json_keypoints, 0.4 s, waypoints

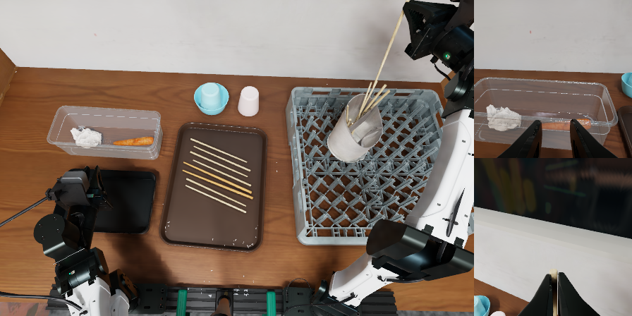R 494 -323 511, 90 43 -9, 43 -90 1, 3. L 271 323 217, 99 6 -9, 6 -100 0, 19. Camera 8 -4 869, 43 -2 -90, 2 -100 3
{"right": {"points": [386.3, -374.5, 521.8, 489.3, -312.8, 511.2, 499.3, -333.9, 511.5]}, "left": {"points": [152.0, 315.4, 228.0, 272.5, 303.5, 217.1, 270.1, 342.6, 217.1]}}

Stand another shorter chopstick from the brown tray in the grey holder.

{"right": {"points": [376.5, -379.6, 528.8, 478.0, -315.0, 522.6, 487.2, -332.8, 522.1]}, "left": {"points": [152.0, 315.4, 227.7, 272.5, 303.3, 216.9, 270.0, 342.7, 216.9]}}
